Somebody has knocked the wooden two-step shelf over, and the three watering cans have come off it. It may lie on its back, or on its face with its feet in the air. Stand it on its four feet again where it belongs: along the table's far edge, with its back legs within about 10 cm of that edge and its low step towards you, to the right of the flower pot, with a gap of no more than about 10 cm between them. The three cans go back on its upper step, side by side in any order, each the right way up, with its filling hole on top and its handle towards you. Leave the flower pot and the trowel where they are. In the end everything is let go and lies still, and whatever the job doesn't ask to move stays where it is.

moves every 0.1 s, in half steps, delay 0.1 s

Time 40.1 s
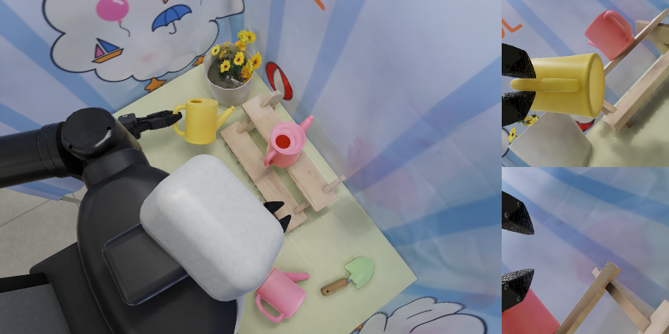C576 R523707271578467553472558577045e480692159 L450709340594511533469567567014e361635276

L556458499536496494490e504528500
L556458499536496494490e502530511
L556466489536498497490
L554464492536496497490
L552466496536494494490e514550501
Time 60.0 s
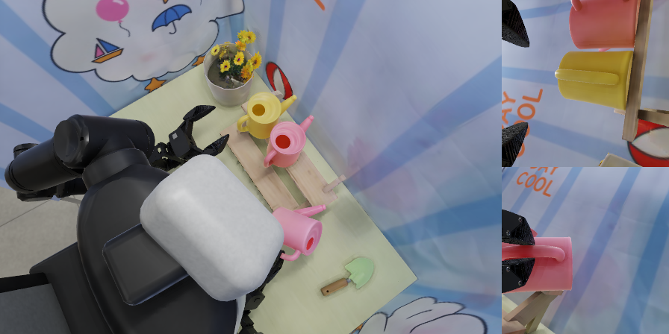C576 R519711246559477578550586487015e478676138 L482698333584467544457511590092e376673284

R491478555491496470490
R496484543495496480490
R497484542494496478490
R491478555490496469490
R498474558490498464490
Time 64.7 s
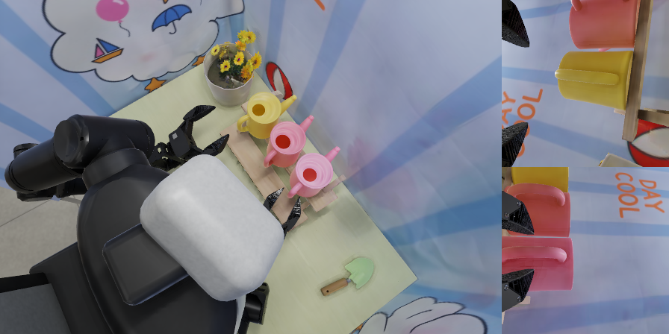C576 R527711283548473583586498450045e479693161 L482698333584467544457511590092e376673284

hold
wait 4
R493502488500500500540
R485506476500500500540
R479514462500498500537
R478516457500500500519
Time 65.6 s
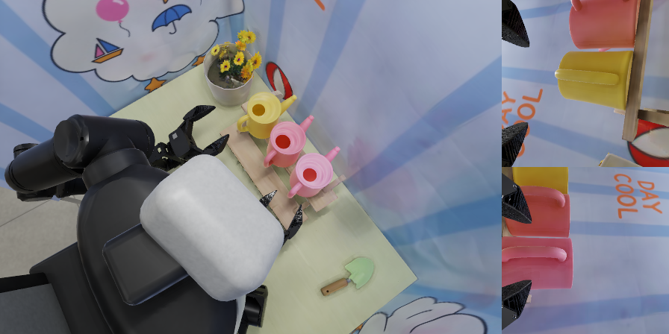C576 R525711279547471583587499450084e479692159 L482698333584467544457511590092e376673284

R480518460498500501508
R484514470
R491510482
R492502486500498500500
R491498485501498502500
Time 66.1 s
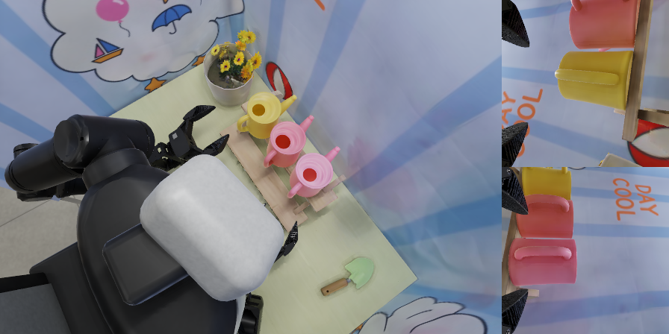C576 R521713272547472584587499451092e478690155 L482698333584467544457511590092e376673284

R489500483502496503500
R489498486
R490502487499496503500
R490500487502496503500
R490496487
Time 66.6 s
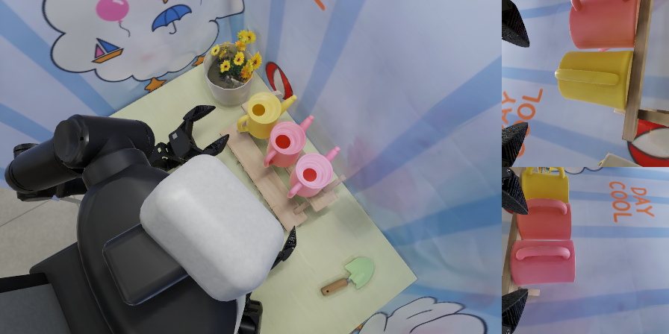C576 R520713269545471584588501453092e479689153 L482698333584467544457511590092e376673284

R494502494
R496502498
hold
hold
hold
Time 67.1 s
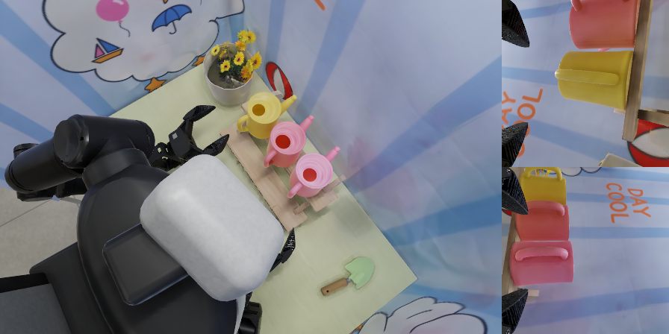C576 R519713268545471584588502453092e479688153 L482698333584467544457511590092e376673284

hold
hold
hold
hold
hold
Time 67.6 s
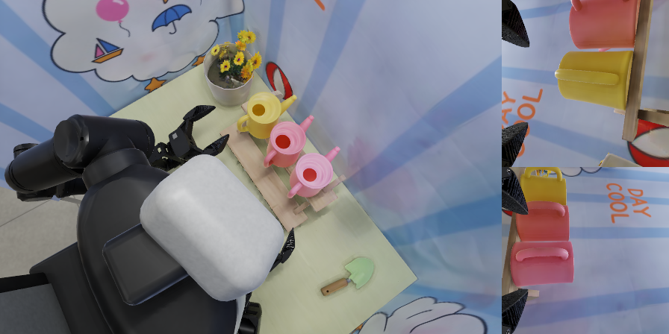C576 R519713268545471584589502454092e479688153 L482698333584467544457511590092e376673284

hold
hold
hold
hold
hold
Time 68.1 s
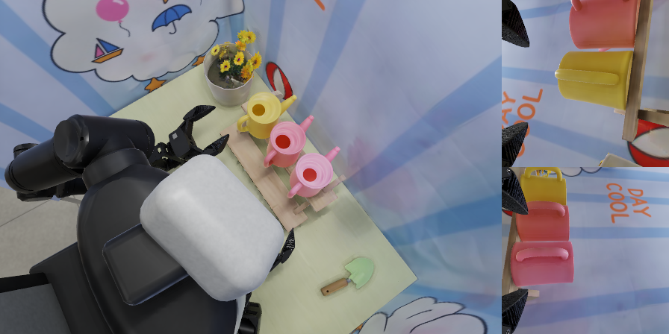C576 R519713268545471584589502453092e479688153 L482698333584467544457511590092e376673284

done
